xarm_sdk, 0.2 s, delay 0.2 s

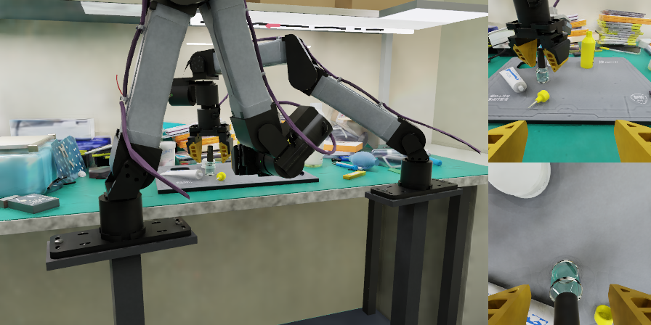R 351 33 54, 3 -6 -100, -58 -81 3, 57. L 148 6 88, 98 -17 -12, -17 -99 1, 64. Camera -582 382 238, 89 -42 -19, -43 -90 -1
right.set_servo_cartesian([350.9, 32.8, 53.7, 178.2, -3.2, -35.3])
right.set_gripper_position(517)
left.set_servo_cartesian([148.2, 6.3, 87.8, 173.8, -82.9, -3.4])
left.set_gripper_position(589)

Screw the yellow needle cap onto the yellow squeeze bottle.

right.set_servo_cartesian([352.7, 32.9, 80.3, 180.9, -3.2, -35.4])
right.set_gripper_position(527)
left.set_servo_cartesian([122.8, -23.8, 76.4, 222.7, -81.2, -58.6])
left.set_gripper_position(597)
